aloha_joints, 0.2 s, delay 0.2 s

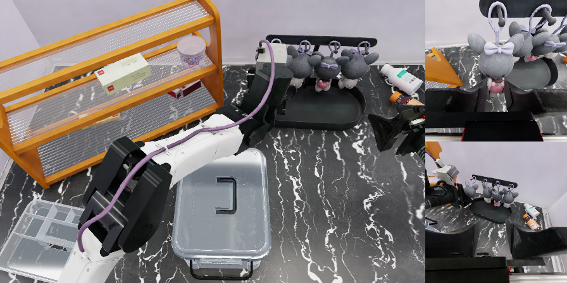R joints -8 80 33 46 -28 0, 413 -285 198, 94 34 -2, 34 -94 -1, 57. L joints -41 142 115 3 -27 -15, 553 -79 98, 91 -19 -36, -18 -98 7, 35. Camera 4 0 705, 56 7 -83, 4 -100 -6
[-0.712, 2.476, 2.005, 0.049, -0.463, -0.269, 0.37, -0.138, 1.394, 0.571, 0.799, -0.491, 0.003, 0.62]

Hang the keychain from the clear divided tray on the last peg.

[-0.701, 2.542, 2.098, 0.005, -0.446, -0.262, 0.37, -0.138, 1.394, 0.571, 0.799, -0.491, 0.003, 0.62]
